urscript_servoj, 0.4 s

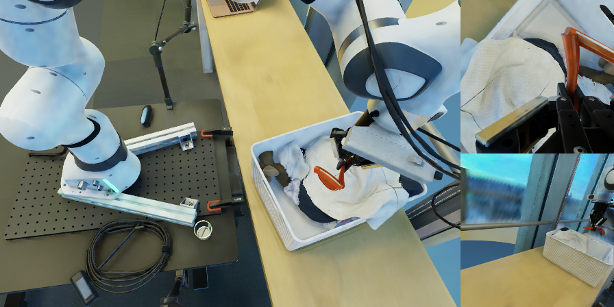R joints -15 17 3 -105 -4 116 -70, 579 -135 265, -14 -2 -99, -86 50 11, 10. Camera 304 -404 788, 4 52 -85, 100 -8 0
servoj([-0.2585, 0.2991, 0.0520, -1.8368, -0.0625, 2.0233, -1.2285])
rq_move(227)

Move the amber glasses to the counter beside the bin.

servoj([-0.1896, 0.1933, 0.0949, -2.0286, -0.0779, 2.1449, -1.1330])
rq_move(255)
